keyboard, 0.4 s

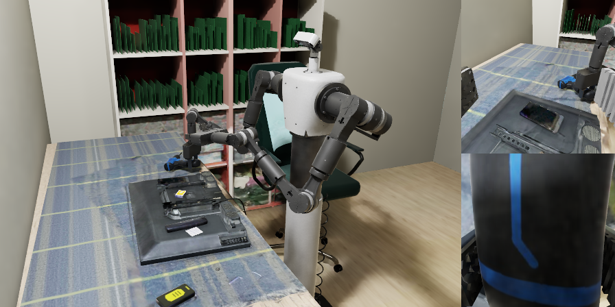R -216 858 2162, 0 100 3, 43 -3 90, 55. L -157 540 1722, -64 15 75, 76 -1 65, 80. Camera 903, 0 34 94, 100 0 0

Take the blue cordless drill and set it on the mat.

R> d1 f6 w1 q1 j1 x41
